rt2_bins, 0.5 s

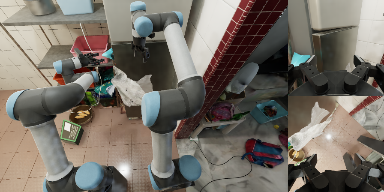R 606 -34 464, -3 -1 -100, -79 -62 3, 85. L 735 256 400, 56 -81 -16, -82 -57 3, 85. Camera -104 -13 973, 62 -4 -79, -7 -100 0

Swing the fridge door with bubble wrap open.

0 128 128 128 128 128 128 0 154 114 127 127 129 126 0
